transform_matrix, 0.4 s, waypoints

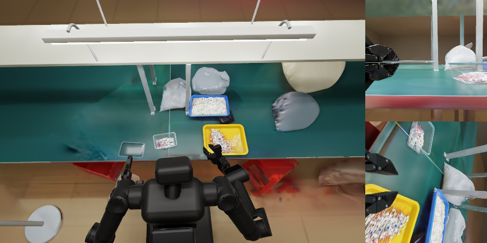R 362 -222 159, 75 34 -57, 42 -91 0, 36. L 330 335 69, 100 -9 -1, -1 0 -100, 5. Camera -118 -42 1414, 48 -1 -88, -2 -100 0
right matrix: 0.517 0.416 0.748 0.362 0.235 -0.909 0.343 -0.222 0.823 -0.002 -0.568 0.159; gripper: 0.036
left matrix: -0.091 -0.010 0.996 0.330 -0.996 0.005 -0.091 0.335 -0.004 -1.000 -0.010 0.069; gripper: 0.005

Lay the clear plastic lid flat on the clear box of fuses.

right matrix: 0.466 0.522 0.715 0.425 0.283 -0.853 0.438 -0.144 0.838 -0.002 -0.546 0.131; gripper: 0.035
left matrix: 0.037 -0.002 0.999 0.362 -0.999 -0.001 0.037 0.194 0.001 -1.000 -0.002 0.093; gripper: 0.000
